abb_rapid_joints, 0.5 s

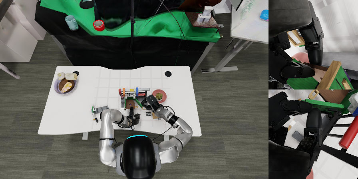R joints -34 -52 47 -8 66 38 -34, 318 -63 136, 5 90 -42, 94 -19 -30, 0, tips -7 85 123, 3 94 122, -44 50 62. L joints -92 13 -140 -5 106 -5 -19, 309 9 107, 97 -26 2, -2 2 100, 5, tips -13 -82 122, -11 -96 122, -52 -47 58. Camera 1 3 1077, 42 -2 -91, -8 -100 -2
T_ROB_R: MoveAbsJ [-34.0,-51.5,47.1,-8.3,65.8,38.2,-34.2], vmax, fine, tool0;
T_ROB_R: g_MoveTo 0.0;
T_ROB_R: Set_thumb [-7.3,85.1,122.8];
T_ROB_R: Set_index [3.2,94.2,121.7];
T_ROB_R: Set_middle [-43.8,50.5,62.0];
T_ROB_L: MoveAbsJ [-92.5,13.4,-139.6,-5.1,106.0,-5.0,-19.2], vmax, fine, tool0;
T_ROB_L: g_MoveTo 4.8;
T_ROB_L: Set_thumb [-13.3,-82.0,122.4];
T_ROB_L: Set_index [-10.5,-95.6,121.8];
T_ROB_L: Set_middle [-51.6,-47.5,58.4];

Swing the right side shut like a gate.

T_ROB_R: MoveAbsJ [-33.3,-51.1,47.1,-8.9,66.2,38.5,-34.8], vmax, fine, tool0;
T_ROB_R: Set_thumb [-7.3,85.2,122.7];
T_ROB_L: g_MoveTo 0.0;
T_ROB_L: Set_index [-10.7,-96.0,122.0];
